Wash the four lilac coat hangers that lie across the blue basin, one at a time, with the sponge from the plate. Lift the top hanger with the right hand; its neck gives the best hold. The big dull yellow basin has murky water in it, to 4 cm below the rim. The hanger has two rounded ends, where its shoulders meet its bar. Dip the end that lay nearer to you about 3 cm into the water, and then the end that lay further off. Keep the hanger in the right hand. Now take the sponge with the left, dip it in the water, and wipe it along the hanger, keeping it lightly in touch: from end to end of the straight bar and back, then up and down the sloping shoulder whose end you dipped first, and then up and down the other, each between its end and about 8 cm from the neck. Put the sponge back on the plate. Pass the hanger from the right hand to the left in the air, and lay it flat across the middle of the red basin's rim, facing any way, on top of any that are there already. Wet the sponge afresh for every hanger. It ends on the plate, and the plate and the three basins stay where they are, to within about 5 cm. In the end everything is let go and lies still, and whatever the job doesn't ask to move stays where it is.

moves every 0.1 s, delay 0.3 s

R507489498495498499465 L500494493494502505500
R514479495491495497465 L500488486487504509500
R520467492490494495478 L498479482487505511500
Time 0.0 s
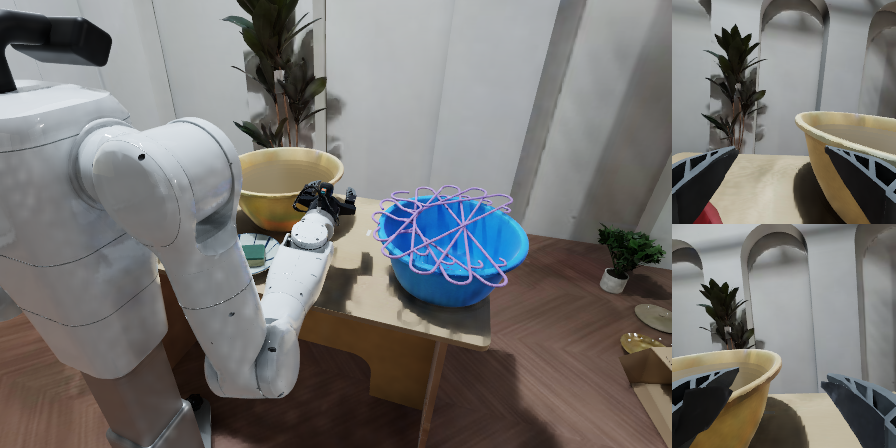C531 R498609483522488597597513480079e470612342 L391615519542494591590491458079e341612383

R521467493489494495500 L498478482487505511500
R521464493490494495500 L498479482487505511500
R521464493490494495500 L499478483487505511500
R522465493489494494500 L499479484487505511500
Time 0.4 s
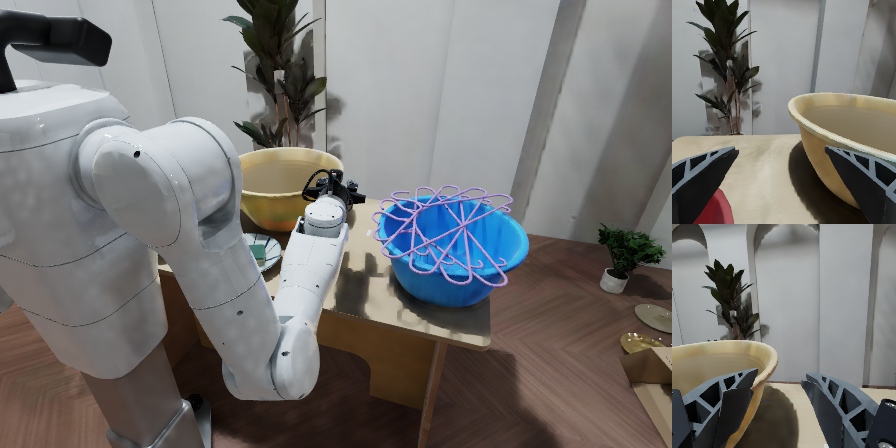C531 R503602481515502599599508485045e478609340 L391612514546517587589494454079e335609382

R523465493488494494500 L499477485488505511500
R525467493487493494500 L499477486488504511500
R527468492486493493500 L499478486488504511500
R531474491485493493500 L499483484488506513500e431427552
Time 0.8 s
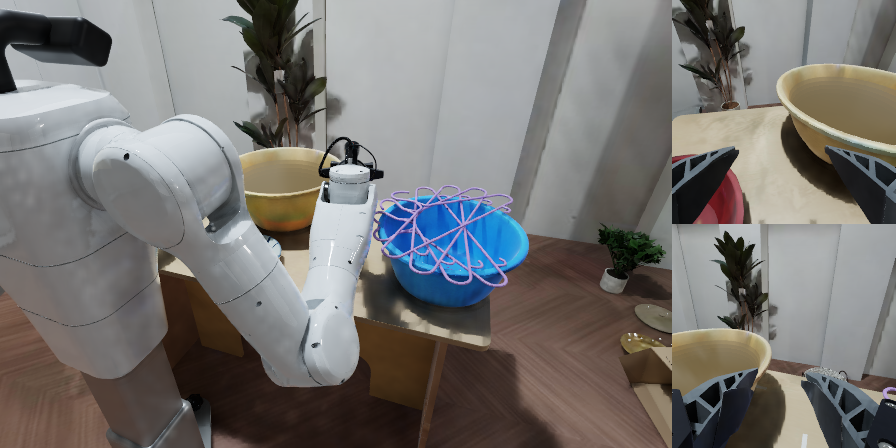C531 R512590477505522597600500495045e494601342 L390606505547546575585498448079e325604391

R531477491485492493500 L498486482486506514500e441417551
R531486491484492493500 L496485482486505514500e457418548
R531490491483493493500e535439505 L495485483486505514500e471423542
R532497491483493493500e528442507 L495485487488504512500e483432533
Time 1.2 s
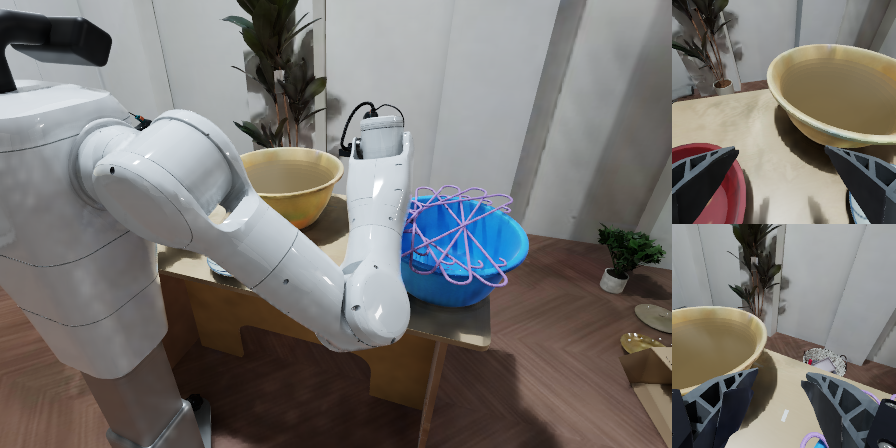C531 R521581473495543590599492509045e510585345 L391599500546561564582498443079e310587406

R533500490483493493500 L495486492492503510500
R532505490483493494500 L497489493493503508500
R531505491484493494500 L498489493493503507500e500459516
R531506492484493494500 L496489495494502507500
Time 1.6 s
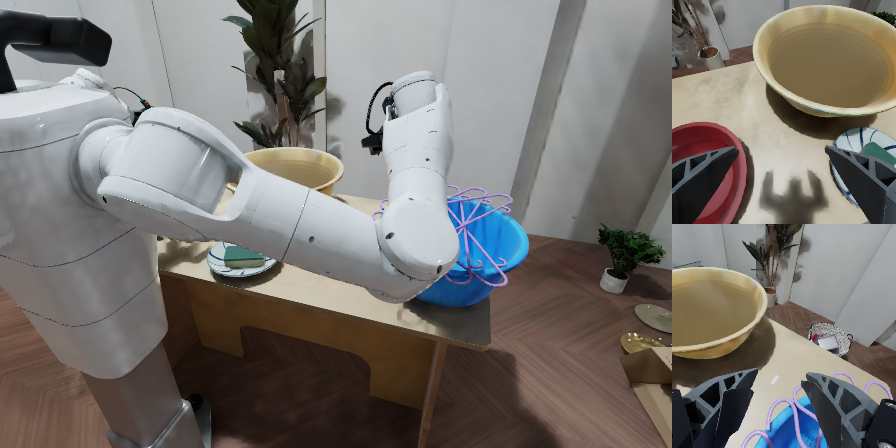C531 R532581469489565575596488524045e521565349 L390594493538578549579500439079e300562419

R528506493484492494500 L497490495494501506500
R525505494485493495500 L497491495494501505500
R521503495488494496500 L496491496495501505500e503467506
R517503496490495497500 L495492497495501505500e502467504
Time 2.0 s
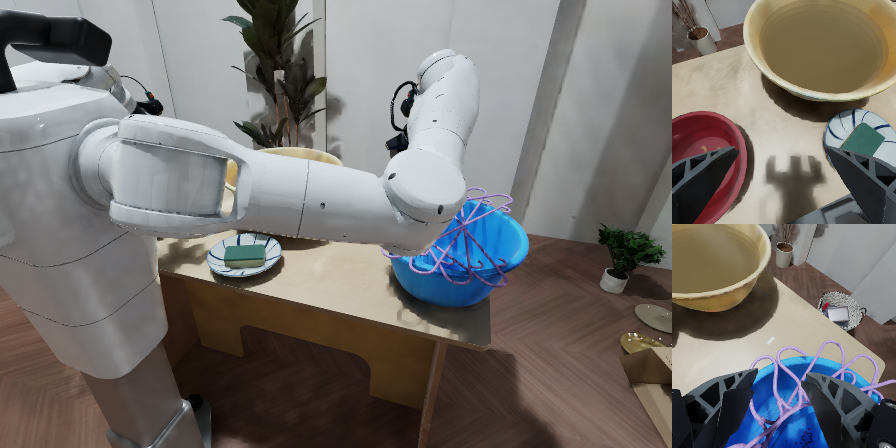C531 R543585465488580558592488536045e523555357 L390592490534585541577500436079e300550424

R509501498494498498500 L495494498496501503500e501473502
R507501499496498499500e498485510 L495494499497500503500e501477500
R508503498495497498500e497484511 L495495500498500502500e501481500
R512503496494498497500 L497496501
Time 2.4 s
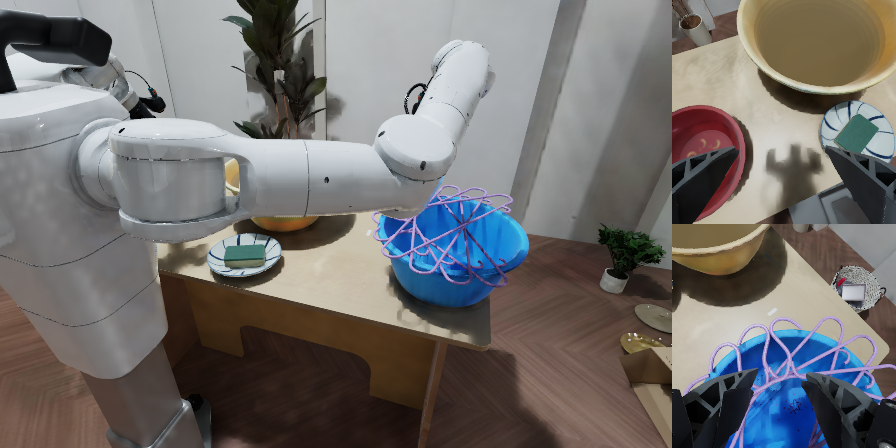C531 R551588462488590542588490546045e522547369 L390590488531588535575500434079e301542427

R507501498495498498500 L498497500500500501500
R507502498496499499500 L500498499499500501500
R506502499496498499500
R506502498496498499500 L499499500499500501500
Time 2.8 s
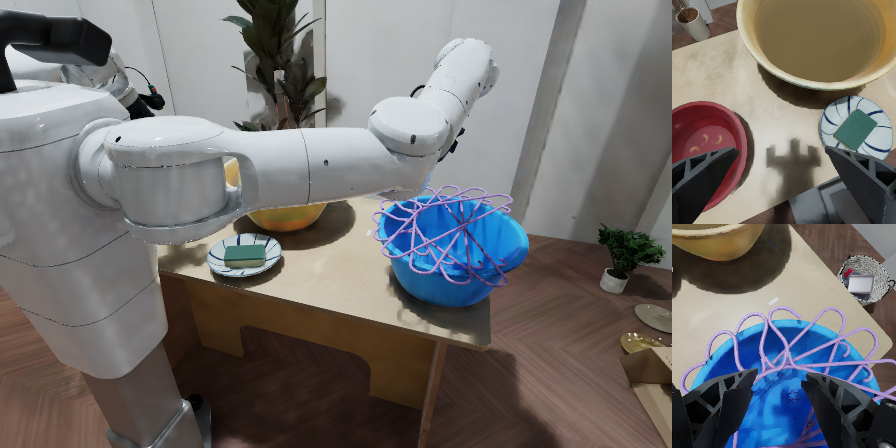C531 R554589461489593536586491550045e520543373 L389589488529590533575500434079e302537427

R504501499497499499500e496489509 Le501491500
R502500500e498491503
R503499499
hold
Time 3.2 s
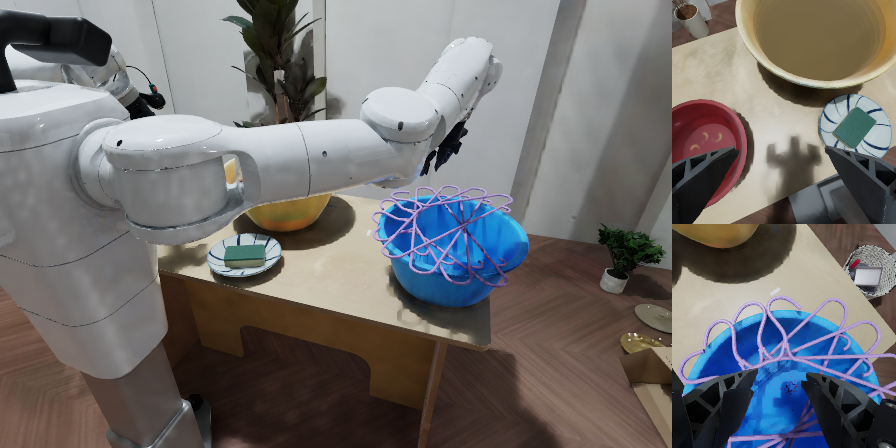C531 R556590460488594531585493552045e518541377 L389589487528590532575500434079e302535427

hold
hold
hold
hold
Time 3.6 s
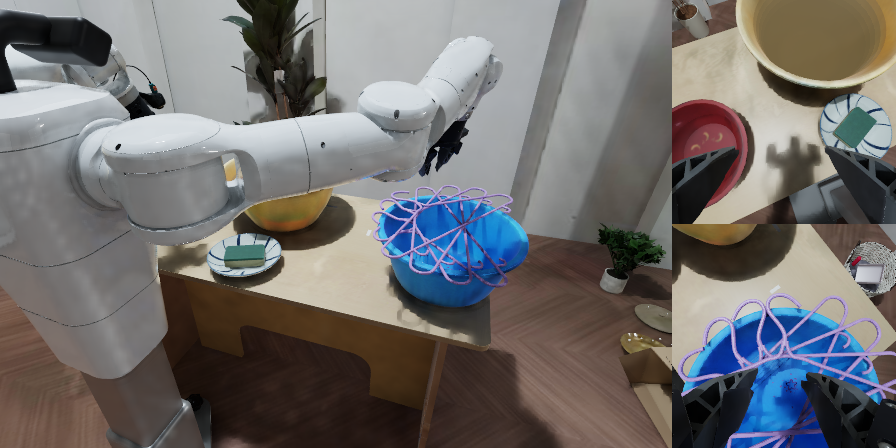C531 R556590460489595530585493552045e518539378 L389588487528590532575500434079e302534427

hold
hold
R499512504500500500483
R498524509500501500483
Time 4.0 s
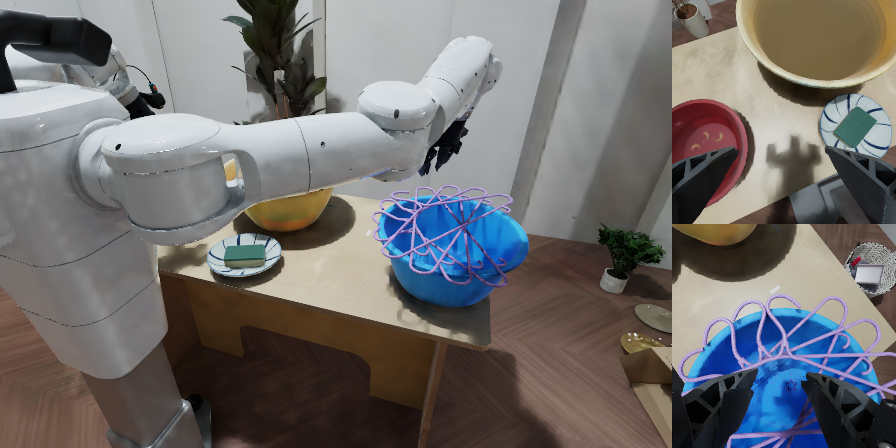C531 R556590460489595530585493552045e518539378 L389588487528591532575500434079e302533427

R496532510500501500491
R495531510
R495531509
R495532510500501500500
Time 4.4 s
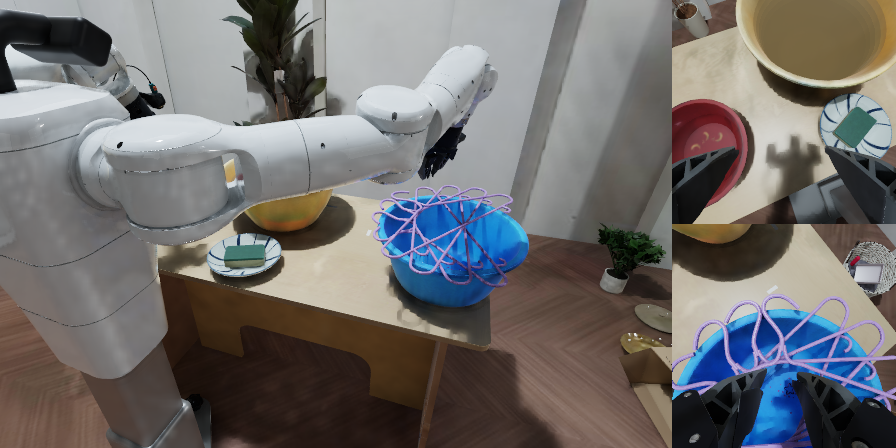C531 R556595463490595531585492552029e517541380 L389588487528591532575500434079e302533427

R496531509
R496529508
R497523506
R497518504
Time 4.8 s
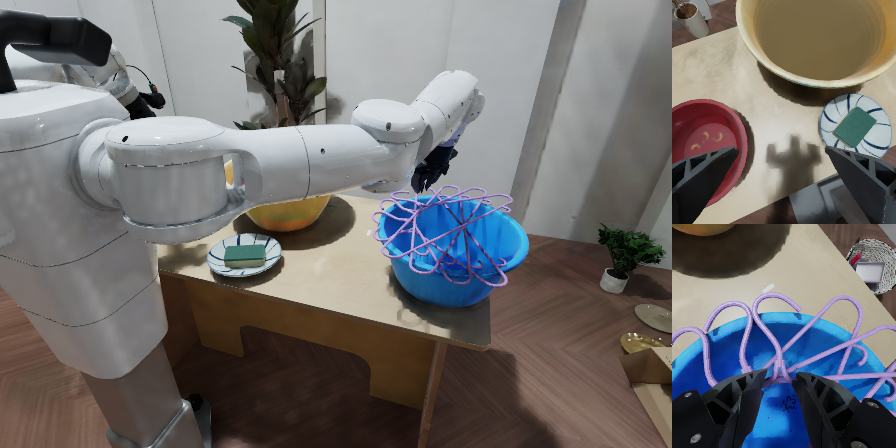C531 R555607467491595531586491551029e516546383 L389588487528591532575500434079e302533427

R499512502
R499508502
R499504501500500501472
R499502500500500501472
